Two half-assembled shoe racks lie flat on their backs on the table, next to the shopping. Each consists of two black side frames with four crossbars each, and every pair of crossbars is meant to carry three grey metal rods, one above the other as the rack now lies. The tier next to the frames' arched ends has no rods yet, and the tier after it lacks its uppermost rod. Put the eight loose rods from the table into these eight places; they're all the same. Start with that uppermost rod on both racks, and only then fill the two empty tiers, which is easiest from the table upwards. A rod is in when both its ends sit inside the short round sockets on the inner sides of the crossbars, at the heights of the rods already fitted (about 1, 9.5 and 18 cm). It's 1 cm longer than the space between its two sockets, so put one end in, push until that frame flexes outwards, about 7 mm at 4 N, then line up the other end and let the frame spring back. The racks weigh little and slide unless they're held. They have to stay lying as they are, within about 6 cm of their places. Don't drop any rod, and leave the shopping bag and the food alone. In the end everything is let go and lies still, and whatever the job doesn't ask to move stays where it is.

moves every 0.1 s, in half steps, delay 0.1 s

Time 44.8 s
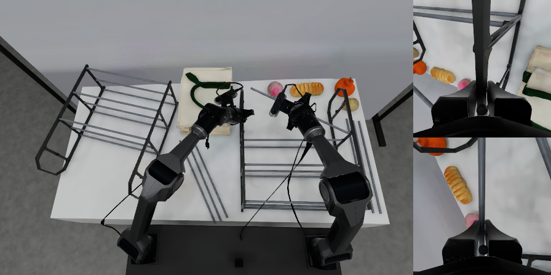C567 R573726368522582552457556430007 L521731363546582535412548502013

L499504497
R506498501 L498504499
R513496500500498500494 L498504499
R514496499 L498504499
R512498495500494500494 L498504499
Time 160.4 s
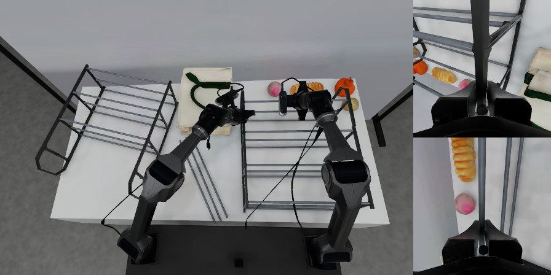C567 R573730380498587550500550413007 L522731363546582535413548502013

R496502498 L492502502
L492502502
R498500499 L491502504
R501496498501498498494 L491502504
R503494499 L491502504
R500494500 L491502504
R500492500 L491502504
R498490499502500501494 L491502504
R500488500 L491502504
R498486499 L491502504
R498486499 L491502504
R498486499 L491502504
R500488500 L492502502
R500488500 L491502504
R500488500 L491502504
R498488499 L491502504
R498490499 L492502502
R498490499 L491502504
R500490500 L491502504
R500490500 L492502502
R500490500 L492502502
R500492500 L491502504
R500492500 L491502504
R500492500 L491502504
R500492500 L491502504
R500494500 L492502502
R500494500 L492502502
R500496500 L494502503
L494502503
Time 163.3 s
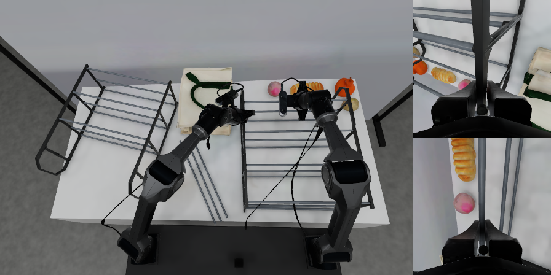C567 R573729380498587550500550413007 L522731363546582535412548502013

L494502503
R499498502 L494502503
R497496501 L494502503500500500490
R497496501 L494500503
R496496503504502502494 L496500503
R499496502 L496502503
L496500503
L496500503
R500500504 L496502503
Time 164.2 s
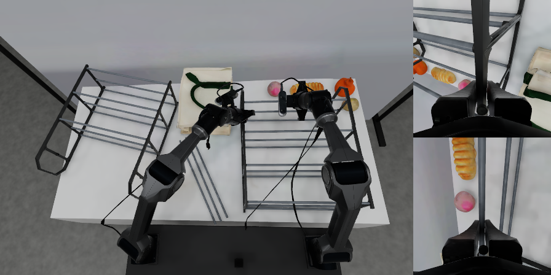C567 R572729380497587550500550413008 L522731363546582535412548502013

R500500504 L496500503
R500500504 L496500503
L496500503
L496500503
L496500503
L496500503
L496500503
L496500503
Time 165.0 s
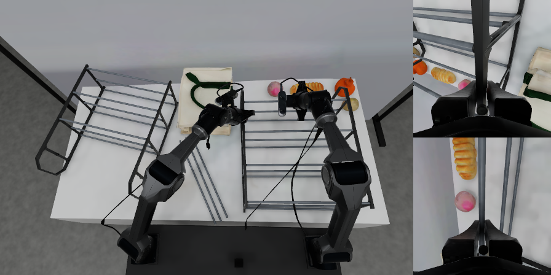C567 R572729380497586551500551414008 L522731363546582535412548502013

L496500503
L496500503
R499504502497500501494 L498500504
R496508503 L499500502
R495508504497502501494
R495508504
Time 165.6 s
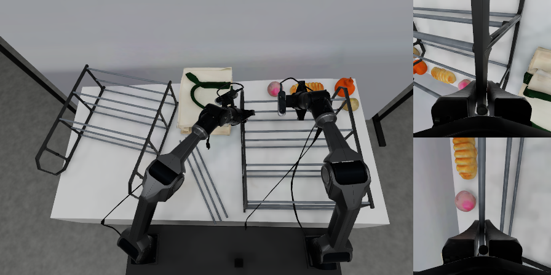C567 R572729380497586551500551414008 L522731363546582535412548502013

R497508505497504501494
R499508506497506501494
R500508504497506501494
R501510503496506503494
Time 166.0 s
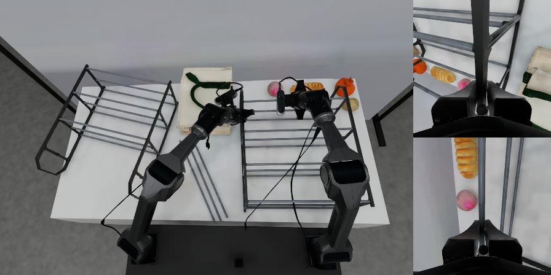C567 R571728381498586551501551414007 L521731363546582535413548501013

R502510501496506503494
R504510500496506503494
R504510500496506503494
R503510499496506503494
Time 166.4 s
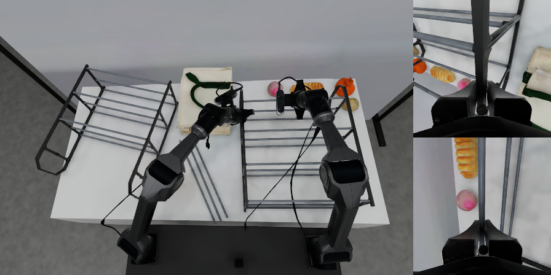C567 R571728381498586550501550414007 L521731363546582535413548501013

R503510499496506503494
R503508499
R503508499
R503508499
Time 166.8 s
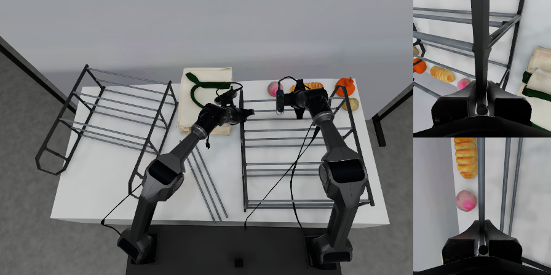C567 R571728381498587550500550413007 L521731364546582535413548501013

R503506499
R503506499
R503504499
R503504499
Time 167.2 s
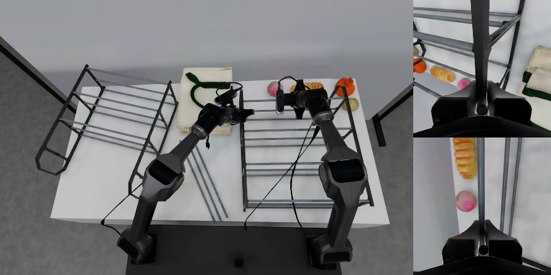C567 R571729381498587550499550413007 L521731364546582535412548501013

R503504499
hold
hold
hold
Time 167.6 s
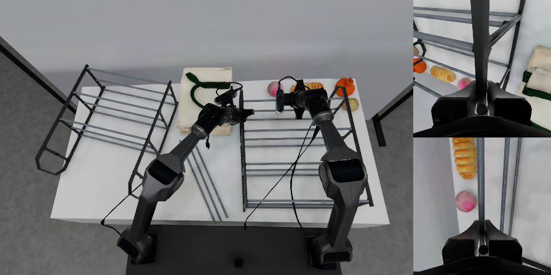C567 R571729381498587550498550413007 L521731364546582535412548501013

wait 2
R499500502500496500494 L502492496
R496500503500494500494 L501486498
R496500503501494498494 L502486496501502498527
R497500501501494498494 L502488496501502498527
R497500501501492498494 L502486496501500498521
R495500497499492497494 L509458509507496492500
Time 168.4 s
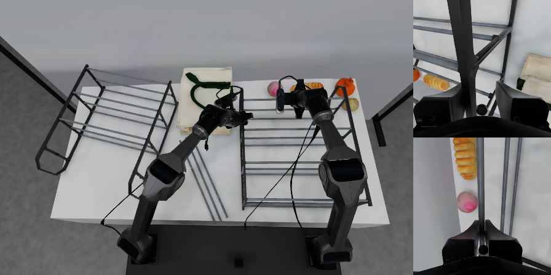C567 R571729382498586550497550414007 L520736361543585530410544501038

R496500495499492497494 L511448513508496489500
R496500495499492497494 L512448516510496490500
R496500495499492497494 L510450515510496490500
R496500495499494497519 L502436508509496491500
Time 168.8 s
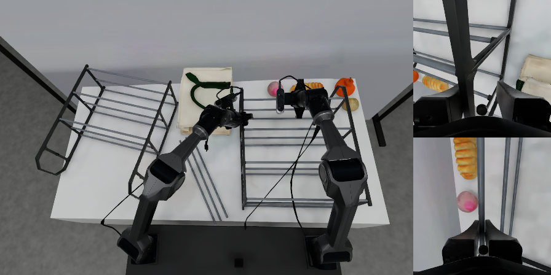C567 R571729382498586551498551414007 L520736361542586530410544501039

R496500495499494497519 L495422502509498491500
R495484484498498499514 L476418489505496496500
R491470470497500501500 L460426478501494498500
R483458456496516511500 L438468459490490506500
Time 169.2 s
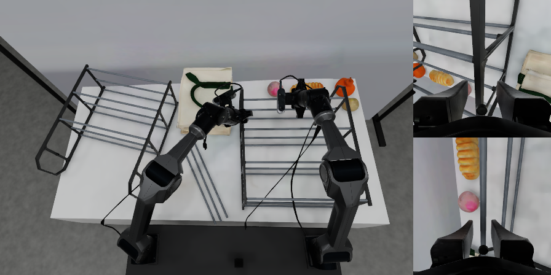C567 R572727382497585552499552415025 L517726359543585531411545500039

R474456447495530522500 L420502450484484512500
R461464438492552539500 L409544428476480519492
R452470433493564551500 L402568412473476524492
R443474428493574560500 L400582403473476524493
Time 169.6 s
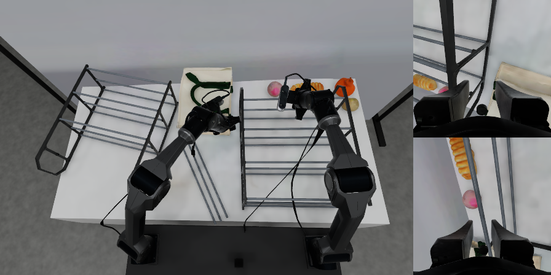C567 R570720376497585553474550417025 L504729349533591524408537488034

R442472430493578562500 L402584399476476523500
R442468432496580566507 L407584399479478523495
R442466432495580568507 L409584403481478522500
R442464432495580568506 L413582405484478521500
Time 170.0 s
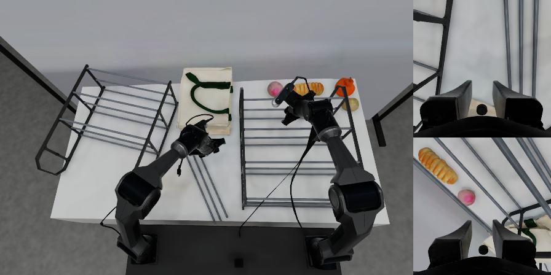C567 R562714364491584554422528444031 L484746327512599508406514470026

R442464432494578570500 L415580406485480519500
R442464430493576571500 L434576425490484515500
R444466431495574572500 L452572446494488511500
R447466430494572574505 L478560477500492504500
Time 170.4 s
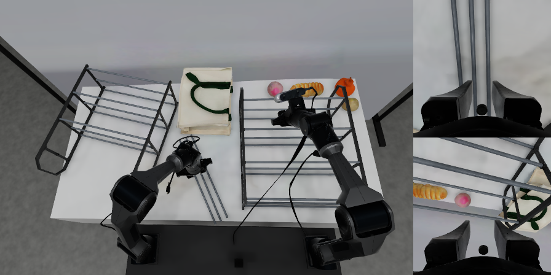C567 R554708353485580558401493485033 L471759311500600499408499460026

R447466430493572576505 L494556494
R449466431489568578500 L503536504
R449466431490566581500 L506518506
R449464431490562581500 L506506506
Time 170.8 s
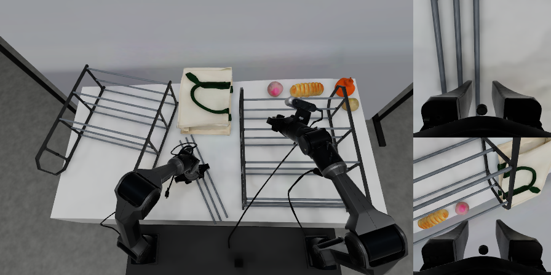C567 R548702344478575562412457521038 L469765310498600498409498459026

R449464431489558583500 L504504505
R456468439488550576500 L504504505
R463472446490542568500 L504504505
R474482461492528548500 L503504504
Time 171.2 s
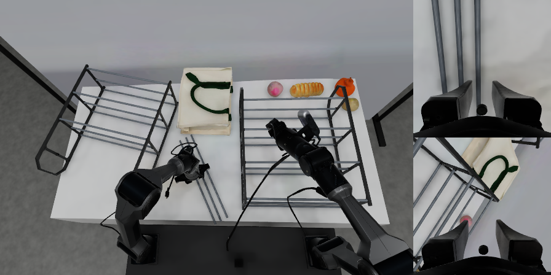C567 R541696334469566568452427549038 L469766310499600499409499459026

R480488469495518534500 L502502501
R487496482496508516500
R491500488
R493504492
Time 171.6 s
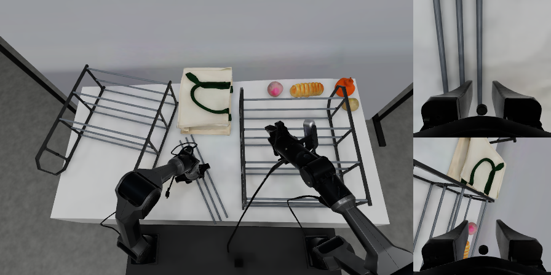C567 R538693330464561571475421556038 L470766311500600500409500458026

R495504493500496496500
R495504493500496496500
R495504493501496494500
R495506493500496496500
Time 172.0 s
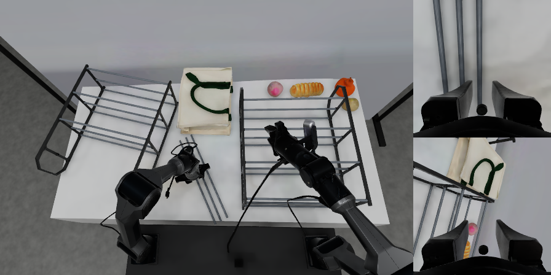C567 R538693330464561571475421556038 L470766311500600500409500458026

R498506495
R499504497
hold
hold
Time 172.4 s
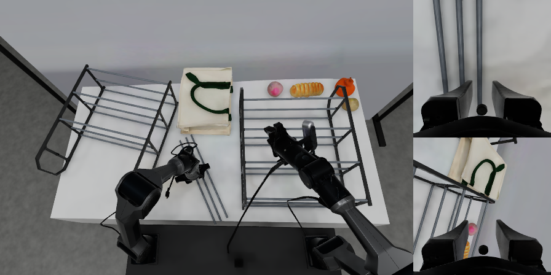C567 R538693330464561570473421555038 L470766311500600500409500458026

L502512501
L502524501
L502532501
L500534500
L502528501
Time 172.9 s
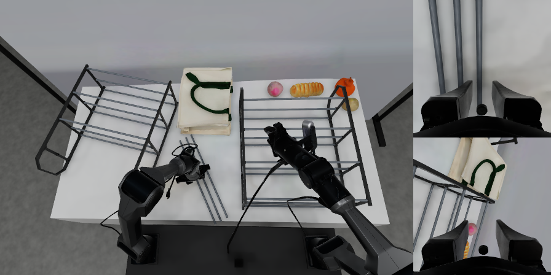C567 R538693330464561570473421555038 L470770310499600500409499458026

L502522501
L502514501
L500510500
L502508501
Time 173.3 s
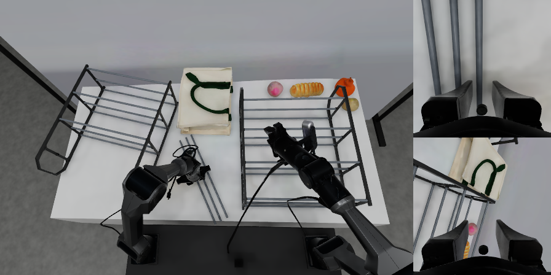C567 R538693330464562570473421555038 L470773311499600500409499458026

L500508500
L500508500501500498474
L500508500501500498474
L496508498497500501487
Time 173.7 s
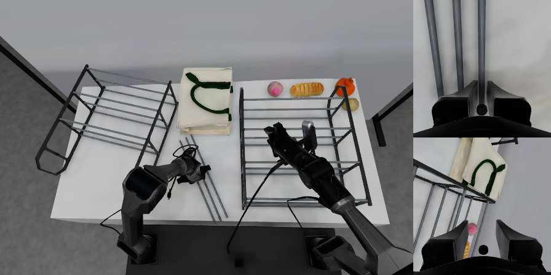C567 R538693330464562570473421555038 L471773311501600501409501458010

L494508494497500501493
L494508494496500503493
L496508495497500501493
L497506494
L497506494
L497506494
L496506495
L496506495
L496506495
L497506494
L497506494
L496506495
L496506495
L497506494
L497506494
L496506495
L496486495500500500493
L496466498
R482504499498496499500 L486426497505510498493
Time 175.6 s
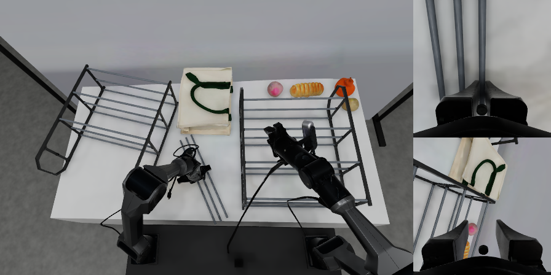C567 R538693330464562570473421555038 L470773311501600501409501459008

R463508501496490498500 L478386502513518498493
R424518502493482496500 L455354507523530499493
R393530503489476496500 L434344508530538500493
R362538502488468493500 L409346505533536502493
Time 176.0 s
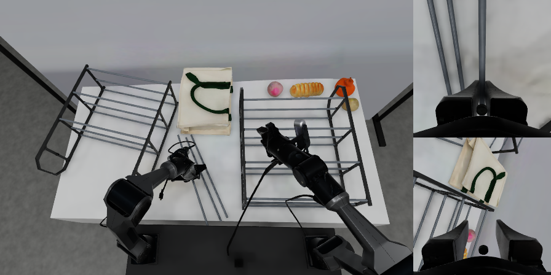C567 R530694330460563567468422554038 L466757311502600507405504469008

R345542500488466493500 L394350502534530505493
R335544497490464493500 L382360495528512506493
R334544496494466494500 L374368493523496503493
R334542496496468495500 L362382493517474498493
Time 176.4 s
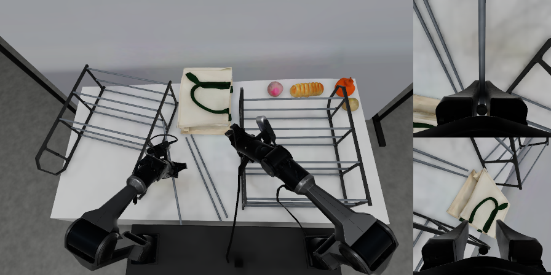C567 R500701330449569552453427550038 L445732311501597524402506481007

R334542496499468497500 L357392491513458493493
R335544494500470500500 L355402490510446490493
R335546494502470501500 L352410488509440487493
R335544490507472504500 L346434487507442488493
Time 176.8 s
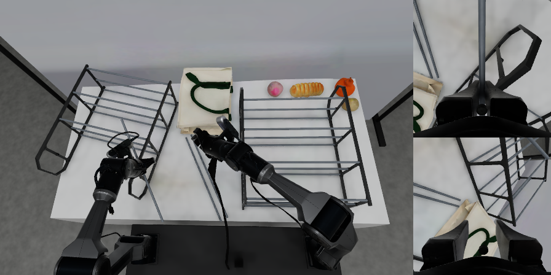C567 R472708329441569542445427541038 L420719308497597526412510453007

R336540484513472505500 L342452485505446491493
R339538474521474507500 L350490487498458495493
R339536469527474508500 L356522488491468495493
R363540480526480512500 L371562487485482494493
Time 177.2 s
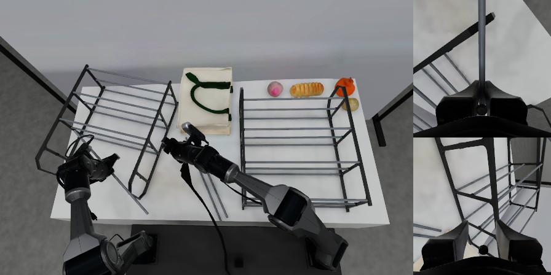C567 R444716324432564537442423526038 L394719304495598520430511430008

R387544495522488514500 L380586490481492492493
R424538511515496515500 L389604490483502493493
R451530523511500513500 L393612492483506493493
R475514521507502508500 L398616490487512495493
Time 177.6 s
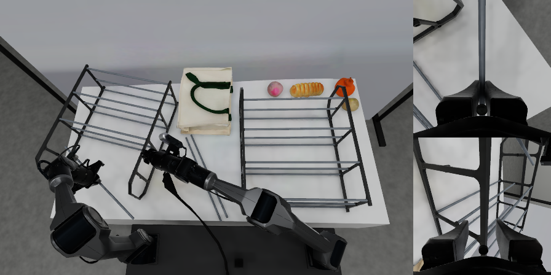C567 R429724322427557538445418516038 L377739299504600504432506427008

R488500514505502507500 L402616488489514496493
R495492509 L416598491492514498493
R496490507 L428582498496512503493
R499494506 L444554506500508504493
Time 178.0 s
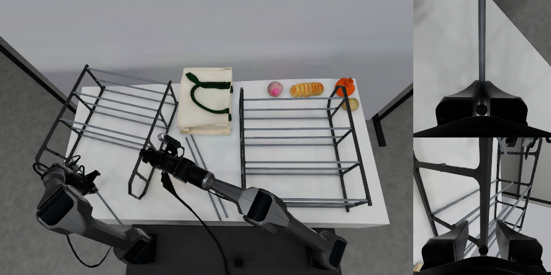C567 R427725324426555538447417515038 L366760295511599495429504430008

R499494506 L453536511503506506493
R499496506 L460522515505502507493
R500498504 L462516516505502507493
L467504514505500507493
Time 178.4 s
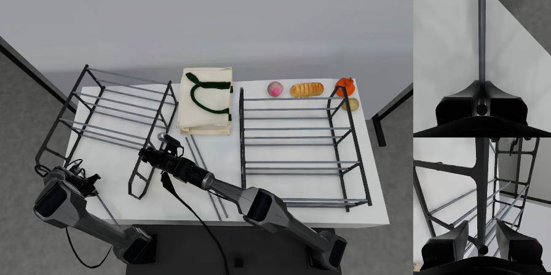C567 R427724324425553539448416514038 L363768295511599494427504431008

L474492515505502507493
L476484514507502508493
L479482514507502508493
L479482514505500507493
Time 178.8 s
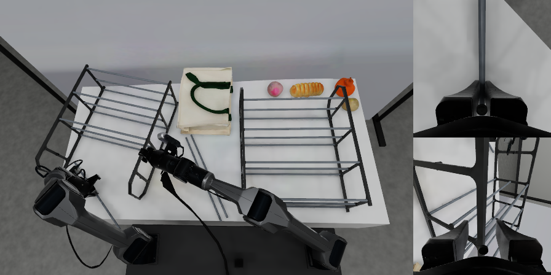C567 R427724324425553539448416514038 L362770295511599494427504432008

L482482513505500507493
L484482512503500506493
L489486508
L493490505
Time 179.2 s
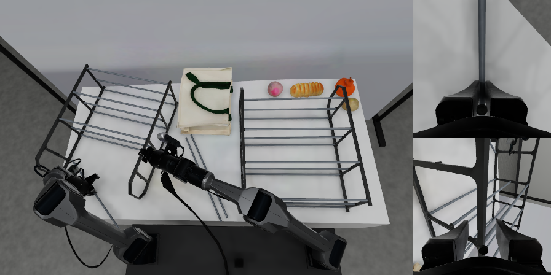C567 R427724324425553539448416514038 L360768297509600496427503432008

L496494503
hold
hold
hold
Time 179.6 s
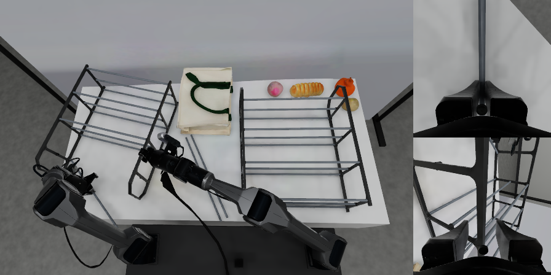C567 R427724324425553539448416514038 L359768297508600496426503432008

hold
R493508505 L503504506501494498493
R485514510501500503500 L505508512500490496493
R476522514502500505500 L509512516499488493493
R473528517502500505500 L513516518499488490493
R476522514 L518516512499492490493
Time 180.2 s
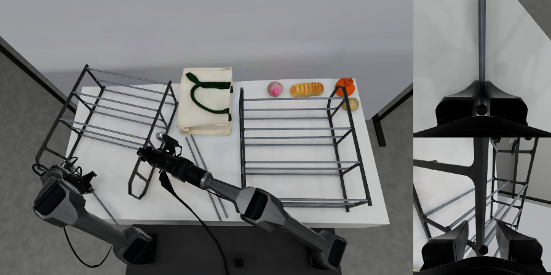C567 R423727326424551540450414513038 L358768299508600497430503429008

R484516509 L517512507498496492493
R492508502499500502462 L514510503498498495493
R498504499498500499462 L514508503498498495493
R501504498498500499477 L513508500498500495493
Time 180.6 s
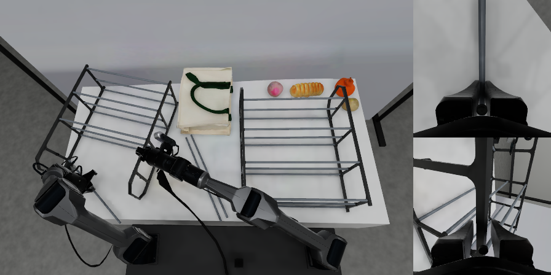C567 R421729328423549541452413512015 L358768300509600497432504427008

R501502498498500499487 L513508500498500495493
R501502498498500499487 L513508500
R501502498498500499487 L512508500
R501506498 L511506497
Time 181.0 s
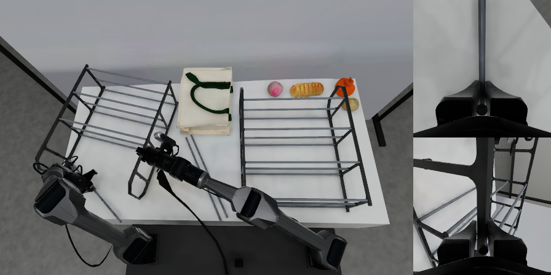C567 R421729328423549541452413512015 L359768300509600498432505427008

R503510499 L509506496
R503514499 L506504494
R504518497 L502502496
R504520497 L496498500
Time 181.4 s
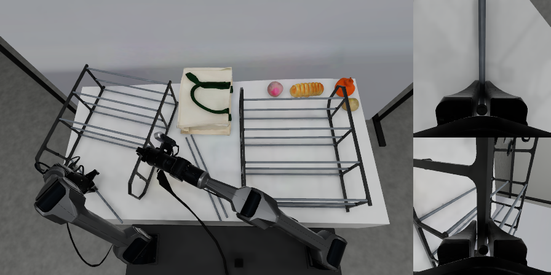C567 R421729328423548541452413512015 L361770300512599496432505427008

R505522498 L496496500
R505520498 L496496500
R504518497 L496498500
R504516497 L496498500
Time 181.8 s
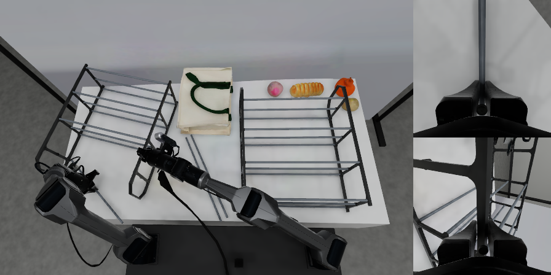C567 R421730328422548541453413512015 L361770300512599496432505427008

R504516497 L495498502
R504516497 L496498503
R504516497 L497496501
R504514497 L497496501
R504514497
R504514497
R503512499
